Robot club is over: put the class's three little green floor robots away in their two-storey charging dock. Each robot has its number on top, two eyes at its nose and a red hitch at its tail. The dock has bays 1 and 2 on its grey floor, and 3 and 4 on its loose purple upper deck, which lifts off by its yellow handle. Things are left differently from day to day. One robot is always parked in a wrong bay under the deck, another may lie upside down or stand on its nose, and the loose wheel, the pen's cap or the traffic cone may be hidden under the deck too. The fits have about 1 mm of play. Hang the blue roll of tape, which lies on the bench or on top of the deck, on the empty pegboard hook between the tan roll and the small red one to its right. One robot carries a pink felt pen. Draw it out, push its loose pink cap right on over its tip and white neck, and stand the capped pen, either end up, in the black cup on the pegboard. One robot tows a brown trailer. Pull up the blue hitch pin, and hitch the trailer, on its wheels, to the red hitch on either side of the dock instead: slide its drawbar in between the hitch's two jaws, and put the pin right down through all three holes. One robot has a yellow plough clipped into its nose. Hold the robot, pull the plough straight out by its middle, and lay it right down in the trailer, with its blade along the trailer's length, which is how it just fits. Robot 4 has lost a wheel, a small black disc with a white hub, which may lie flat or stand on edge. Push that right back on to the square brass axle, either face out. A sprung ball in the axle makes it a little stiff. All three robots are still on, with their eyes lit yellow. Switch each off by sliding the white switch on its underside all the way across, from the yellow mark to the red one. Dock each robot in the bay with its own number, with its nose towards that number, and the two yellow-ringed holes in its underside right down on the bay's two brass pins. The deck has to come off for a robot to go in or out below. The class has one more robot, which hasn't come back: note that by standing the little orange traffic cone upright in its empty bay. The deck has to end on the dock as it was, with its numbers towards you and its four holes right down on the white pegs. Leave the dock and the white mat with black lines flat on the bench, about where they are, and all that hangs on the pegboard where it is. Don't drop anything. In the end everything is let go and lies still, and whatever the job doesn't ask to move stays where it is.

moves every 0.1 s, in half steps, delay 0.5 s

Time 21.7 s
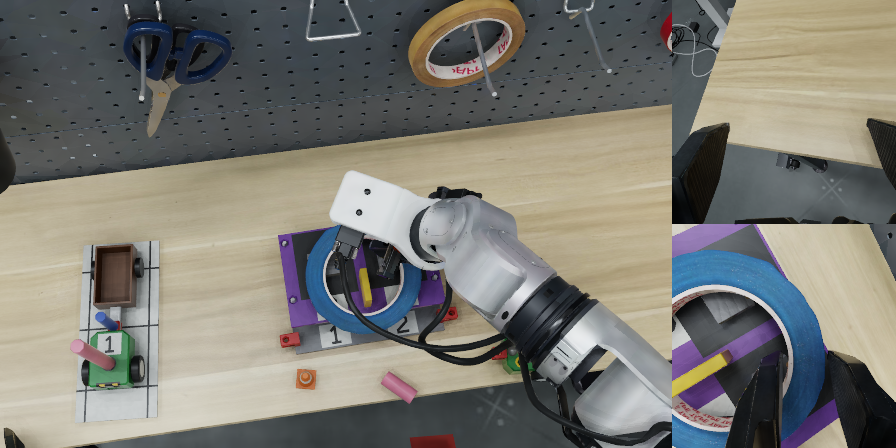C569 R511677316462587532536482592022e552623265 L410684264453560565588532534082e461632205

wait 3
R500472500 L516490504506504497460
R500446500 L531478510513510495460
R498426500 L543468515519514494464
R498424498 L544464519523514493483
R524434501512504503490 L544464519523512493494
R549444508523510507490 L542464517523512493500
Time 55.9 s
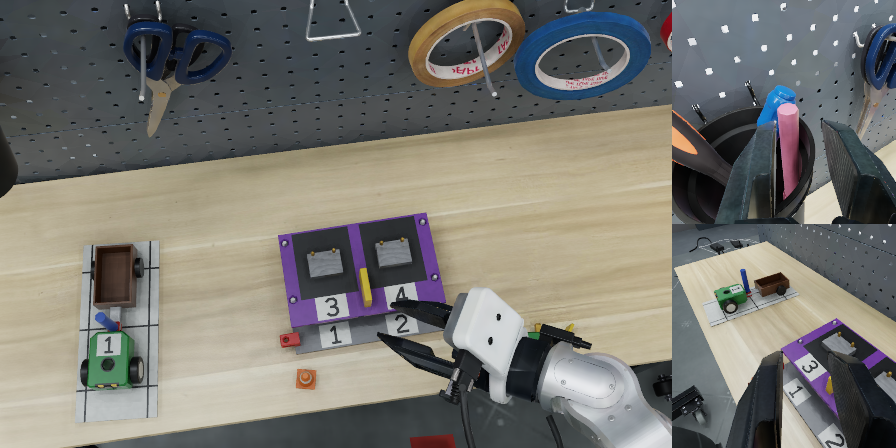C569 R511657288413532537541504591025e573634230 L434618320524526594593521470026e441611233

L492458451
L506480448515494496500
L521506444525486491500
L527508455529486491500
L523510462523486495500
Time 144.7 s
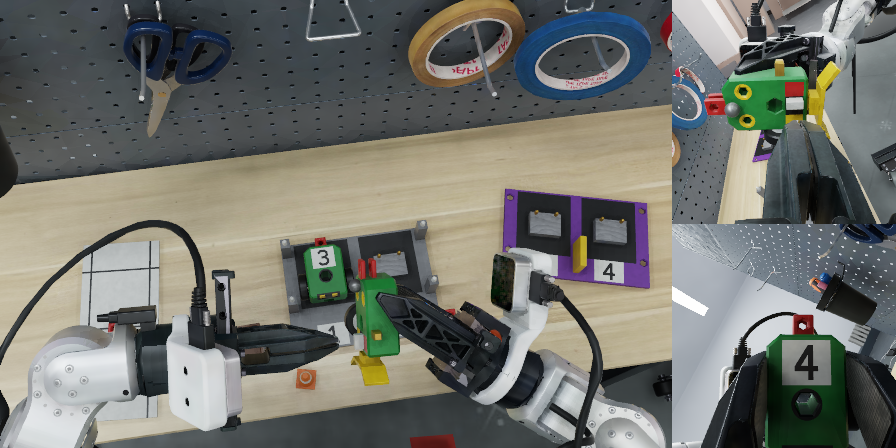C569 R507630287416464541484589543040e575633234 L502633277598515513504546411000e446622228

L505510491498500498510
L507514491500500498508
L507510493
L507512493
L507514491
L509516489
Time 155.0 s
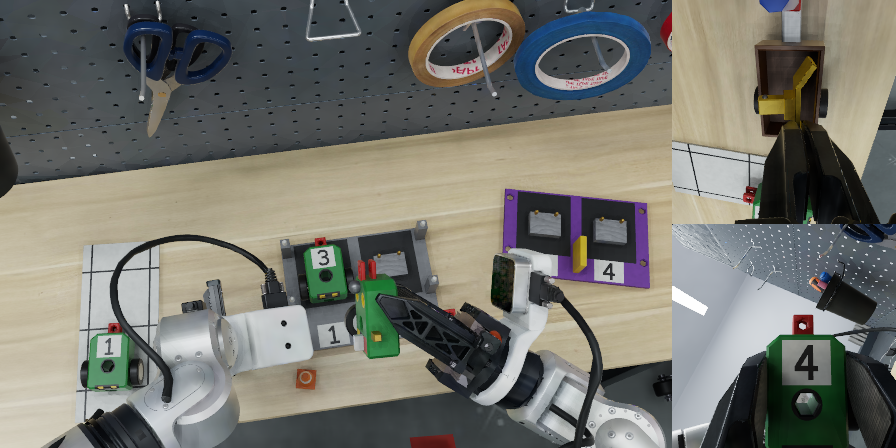C569 R507630287416464541484589543040e575633234 L473684284495599516516516403002e452622244

L499514494480498496499
L497510492490498497499
L499504492
L499502494
L499502494
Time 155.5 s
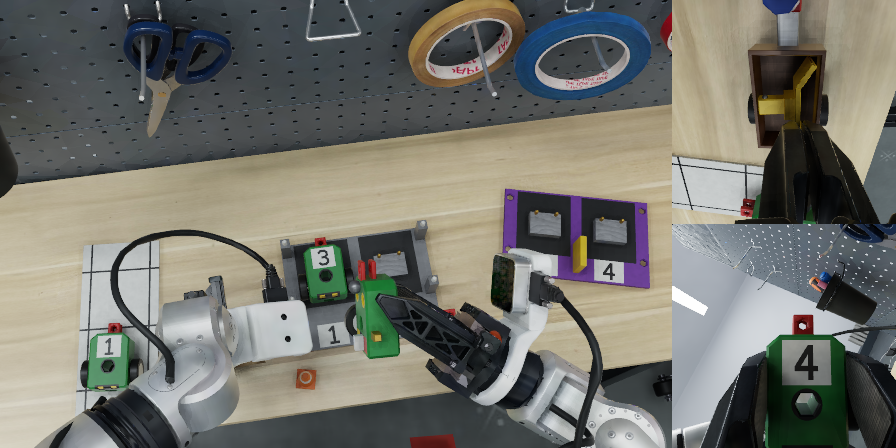C569 R507630287416464541484589543040e575633234 L473687285496600506516506402002e454622246

L499502494
L498502496
L500502496
L500502496
hold
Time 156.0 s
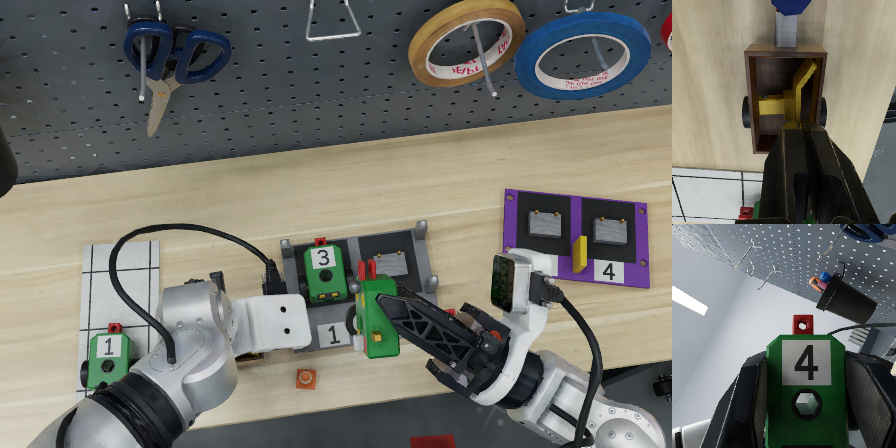C569 R507630287416464541484589543040e575633234 L473687285497600503516503401002e456622248

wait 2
L500502498498500500514
L500502498498500500509
L498502500500500502505
L502498504
L502498504
L504498504
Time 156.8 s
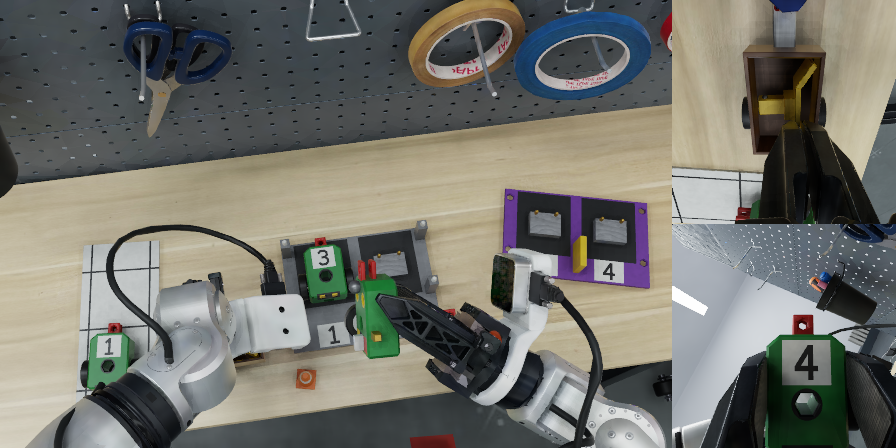C569 R507630287416464541484589543040e575633234 L473688284498600502517502401005e455622248

L501498506
L500498504
L498498504
hold
hold
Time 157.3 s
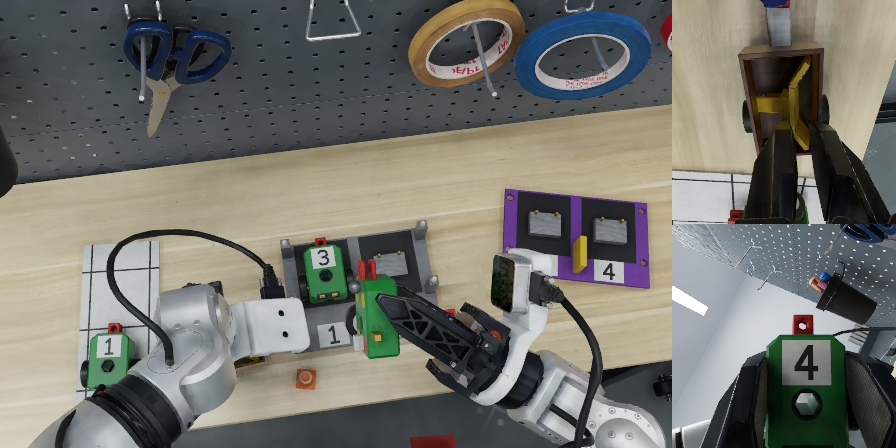C569 R507630287416464541484589543040e575633234 L473688283498600500518501402010e456622247

R504496500500500496490 L500478502
R506492501501502494490 L500458500
R510486501501502494490 L500442498
R510486501501502494490 L500440496
R512488501501502492490 L504454500508496487532
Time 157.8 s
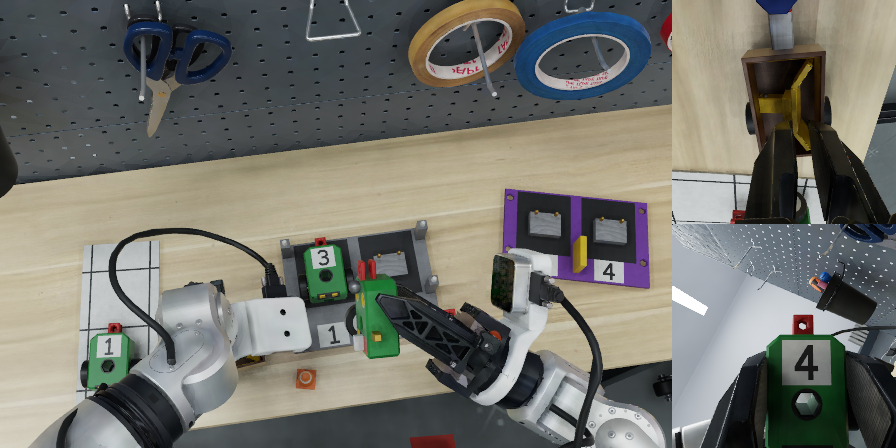C569 R507630287416464541484589543040e575633234 L473688284497600501517501401010e455621248

R512488501501504492490 L504468504515492476532
R512488501501504492490 L507476509520488464520
R512488501503504494490 L512472516524486463500
R514488502503502494490 L518470516526484463500
R514488504501502492490 L522468517526482463500
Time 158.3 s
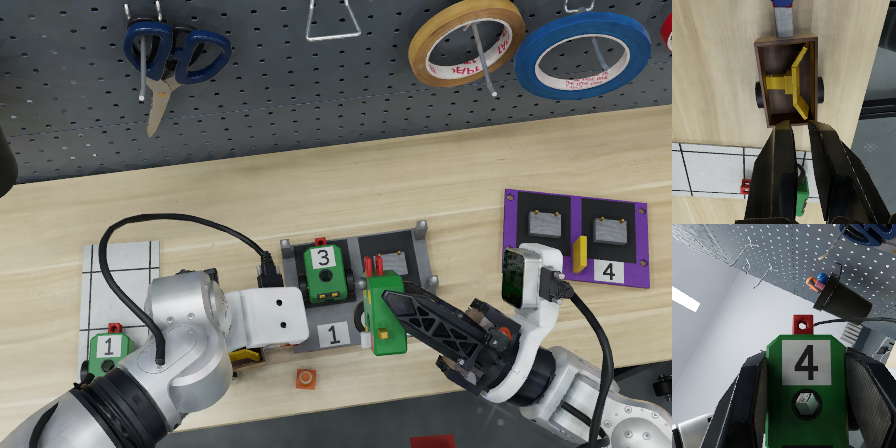C569 R508628287415469541489589545040e577632233 L472678284498600502517503401022e452618246

R514488504501504492490e507496491 L527468513524478465500
R512488501501504494490e503498488 L531468514522474466500
R514488504503504494490 L537470512520472468500
R514490502503502490490 L543472509518470468500
R514490504501504490490 L551480512516468470500
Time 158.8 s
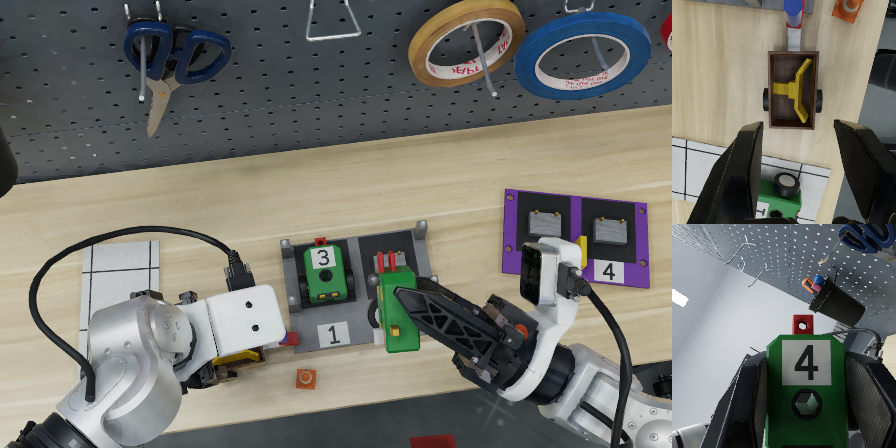C569 R511626287414473542494588546040e580630233 L474675284518597516528510405042e447619238

R514488502501504492490 L559488515513466471500
R512488503503504494490 L566504522509468477500
R512490503503504494490e501500492 L570516522504470480500
R512492503e499502492 L560522519502474486500
R512494503501502494490 L558528517499476488500
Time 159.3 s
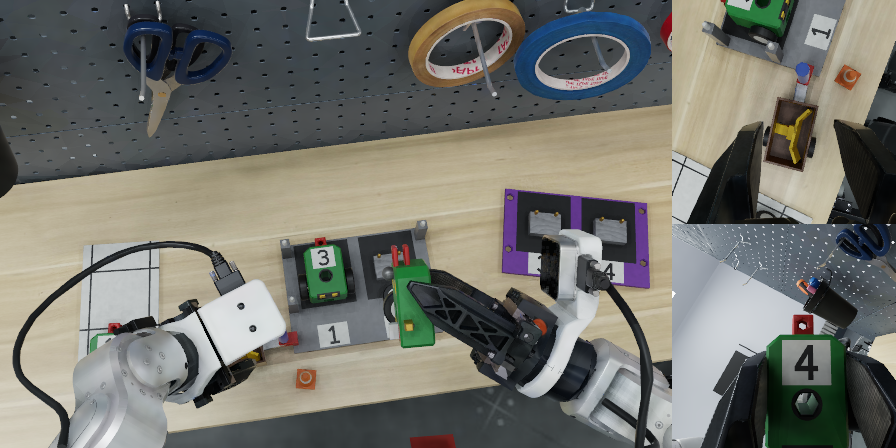C569 R513623287413477543501588548040e582629232 L481670286534587534549515414042e449624230

R510494503501502494490 L562530521499476490500
R510494503501504494490 L568532522499478490500
R510492503500504496490 L566534522499478492500
R512494501501504494490 L562532519499480492500
R512494503 L558526517499484492500
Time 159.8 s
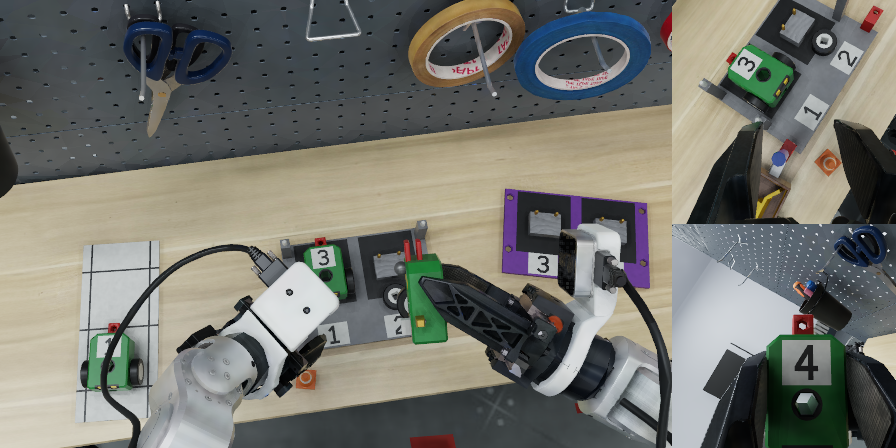C569 R515621288412481544506587549040e583628231 L497672292539578549571509430042e462634230

R510494503e495504493 L547520513501488494500
R508496503500502498490e493508493 L533522510501492494500
R508496503 L525522507502496496500
R508500503501502494490 L520520504
R508500503 L522514505
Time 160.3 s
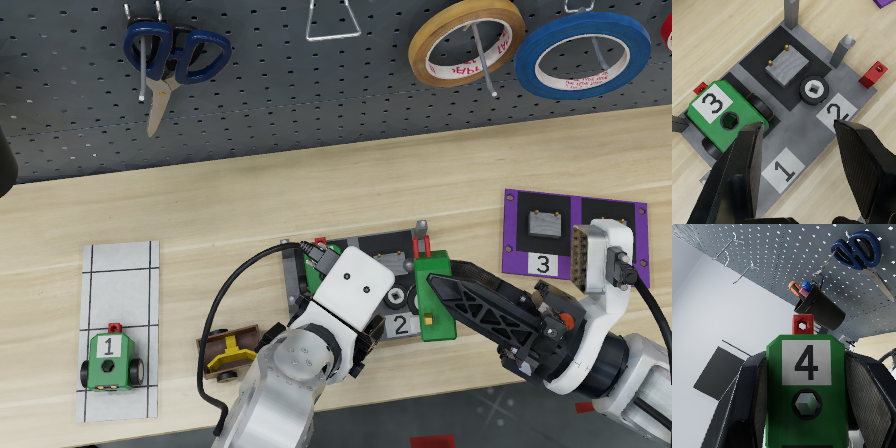C569 R516620288412484545510586550040e585627231 L511678298535576555582503443042e476638232

R508498503 L522512505500500496500
R506498503 L522512503
R506500503498502498490e495506493 L520512500
R506500501e493508493 L520510500
R506500503 L520504500
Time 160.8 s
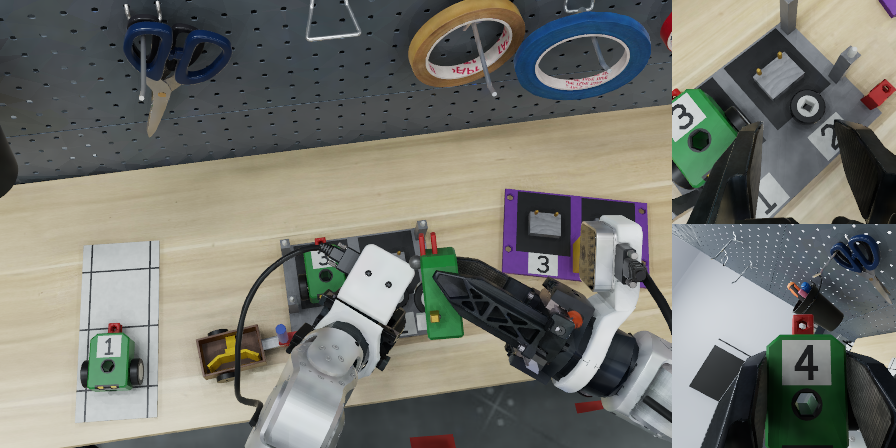C569 R517619288412485545512585551040e584627230 L514683300533576557585503447042e481639233

R506502503 L518500500
R504502502 L516496498
R504500502 L516494498
L516494498
L517494496
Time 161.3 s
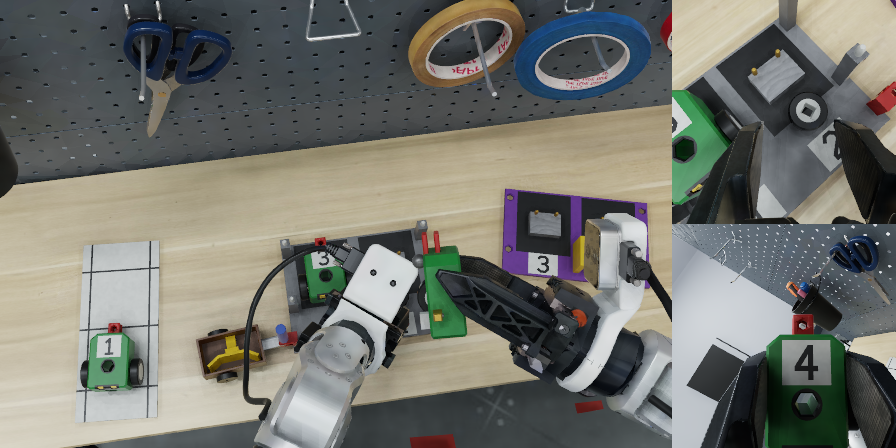C569 R518618288412486545513586550040e584627230 L515686301532576557586502448042e483638234

L514494498
L510496497
L506500497
L504500498
hold
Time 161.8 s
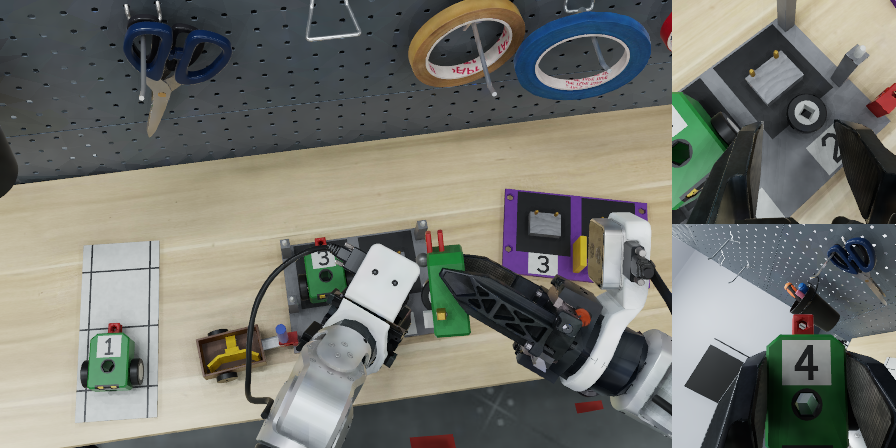C569 R518618288412487546513586550040e584627230 L515686301533576557586502448042e483638235

hold
hold
L504510500
L506518501
L506520503
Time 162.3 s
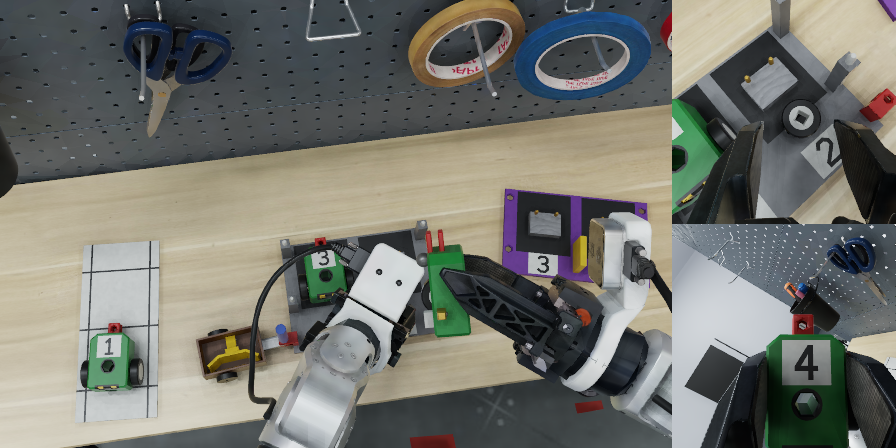C569 R518618288412487546513586550040e584627230 L517685301534575557585502448042e483638235

L504516504
L503514506
L503514508
L503516508
L501512506
L500506504
L498500504
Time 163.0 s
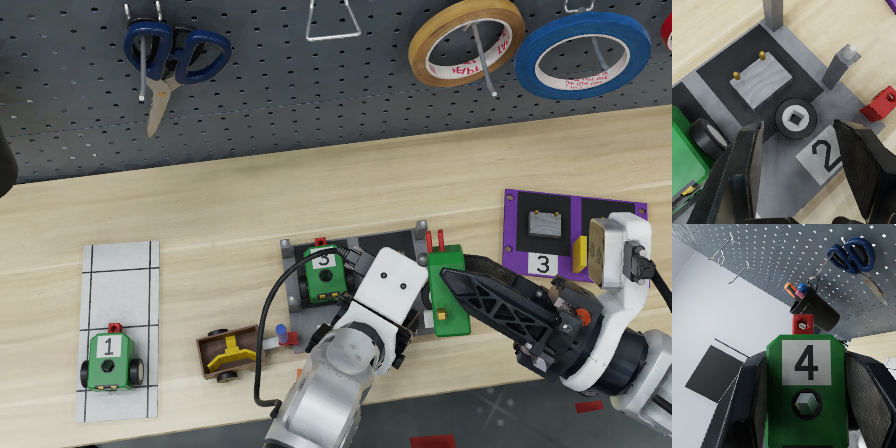C569 R518618288412487546513586550040e584627230 L518689301534575557585501447042e484638236

L498498504
L498498504
L498498504502500500476
L498500504502500500476
L498500502500500500485
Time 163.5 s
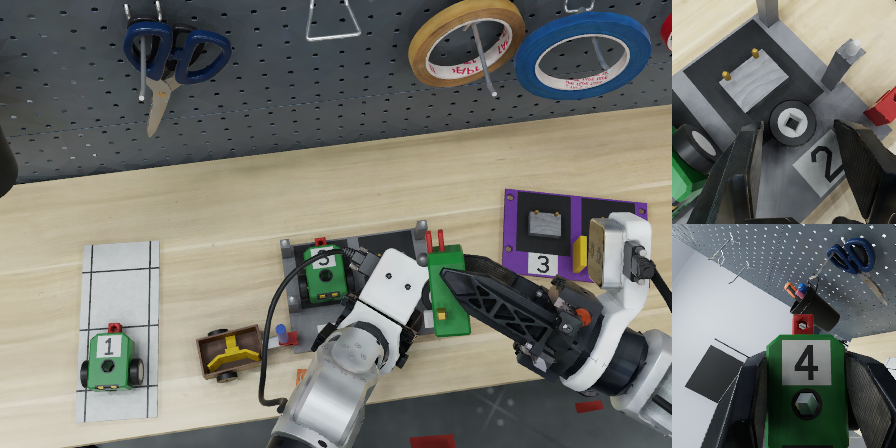C569 R518618288412487546513586550040e584627230 L519691302534575556585501447042e485638237

L498502500500500500491
L498500500500500500491
L498500500500500500491
hold
hold
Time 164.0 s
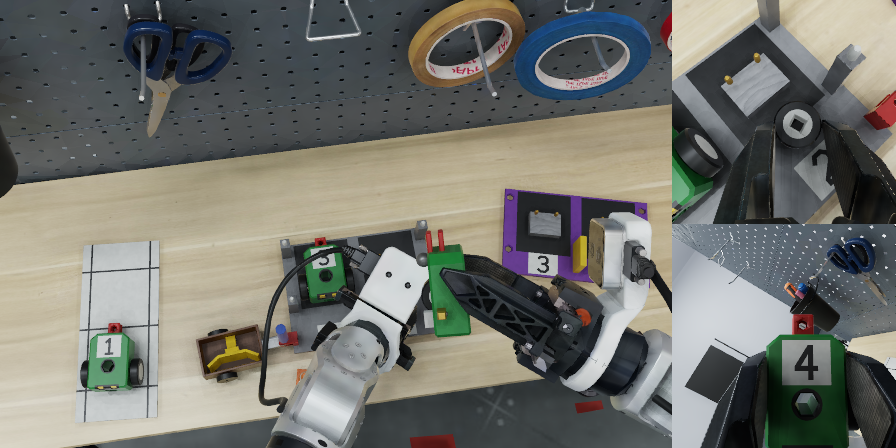C569 R518618288412487546513586550040e584627230 L519691302534575557585502447027e485638237

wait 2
R515520508496502496490 L500484500
R532538518493502491490 L500466500
R543552525491502487490 L500452500
R543556527490502485490 L502450498
R527554523491502487490 L489442487507508495490
R514550522493500487490 L474436477511514489490
R504548519493500489490 L469428472518518484490
R490548513493500489490e481518512 L475420473518520480490
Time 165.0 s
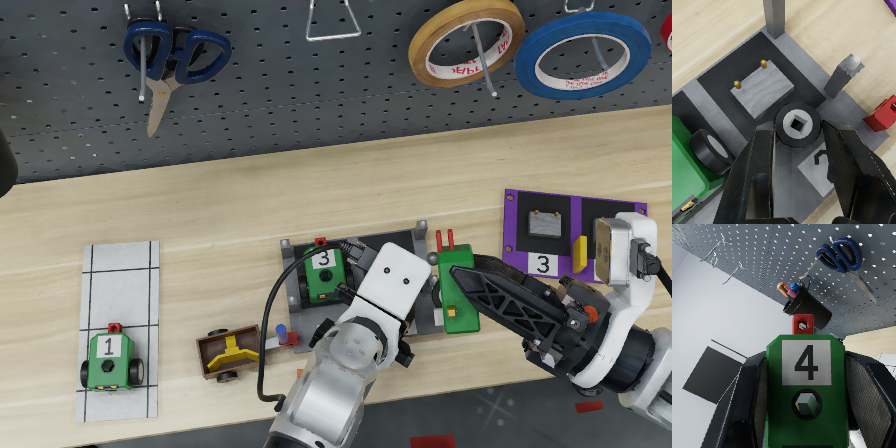C569 R521622290412490547515587547040e585626230 L518687303534575557585502448027e484638236

R483546510493500489490e475522509 L475418473520520480490
R477544509495500489490 L469418476520520480490
R479544510495500487490 L467420476520518480490
R471544507495500491490 L465420476520518482490
R469542508497500492490 L463420474520516482490
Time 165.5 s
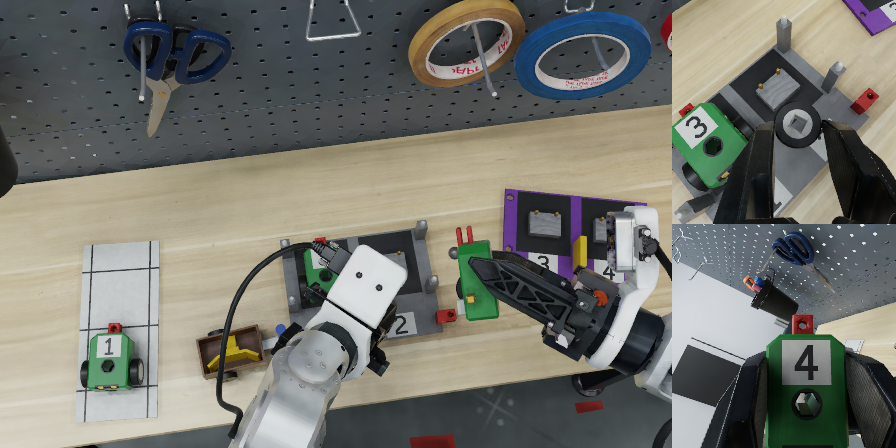C569 R526634295413502549524589540040e585626232 L513674298543568559580500441027e475639229

R479526506499500494490 L474444485514510487490
R477530505499498492490 L476446479514510487490
R471534507497500492490 L473444469514512487490
R467536506497500492490 L470444464516512488490
R467540506497500492490 L495456489518510488490
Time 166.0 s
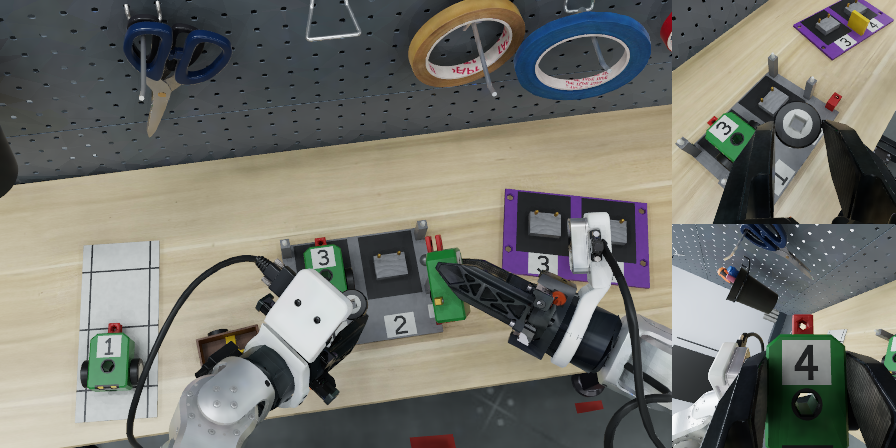C569 R520643296413508549528589535040e580630234 L505659291559554560571499430027e464636220

R467538506497498492490 L517474508516508488490
R467536506497498492490 L526490515511508489490
R479524504499498494490 L517500508505506495490
R482520502 L509512507
R481516504500498496490 L503518506
